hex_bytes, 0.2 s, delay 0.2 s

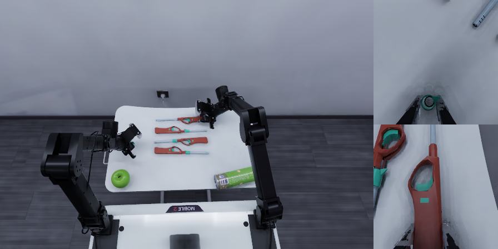R 58 982 596, -72 69 -2, -4 -1 100, 30. L -274 963 443, 26 88 39, 67 13 -74, 14. Camera 996, -1 87 50, 100 1 0

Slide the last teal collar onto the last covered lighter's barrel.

800800800800800800D138067FB8007CB6AC93AFFF
